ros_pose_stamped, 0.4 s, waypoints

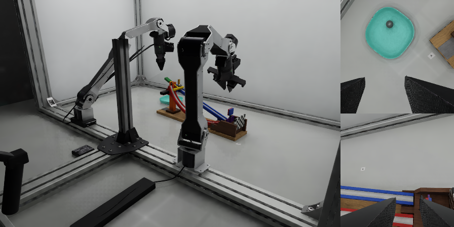R 376 -218 207, 60 15 -79, -2 -98 -21, 27. L 487 250 229, 27 14 -95, -70 -65 -29, 45. Camera -594 -693 500, 72 59 -36, 63 -78 0
right_pose: {position: {x: 0.3760, y: -0.2175, z: 0.2074}, orientation: {x: -0.945, y: 0.043, z: -0.311, w: 0.095}}
right_gripper: {position: 0.0266}
left_pose: {position: {x: 0.4870, y: 0.2503, z: 0.2294}, orientation: {x: -0.903, y: 0.401, z: -0.095, w: 0.121}}
left_gripper: {position: 0.0454}

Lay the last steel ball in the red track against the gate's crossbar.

right_pose: {position: {x: 0.3760, y: -0.2176, z: 0.2073}, orientation: {x: -0.945, y: 0.042, z: -0.311, w: 0.096}}
right_gripper: {position: 0.0263}
left_pose: {position: {x: 0.5158, y: 0.2723, z: 0.1944}, orientation: {x: -0.891, y: 0.432, z: -0.128, w: 0.053}}
left_gripper: {position: 0.0457}
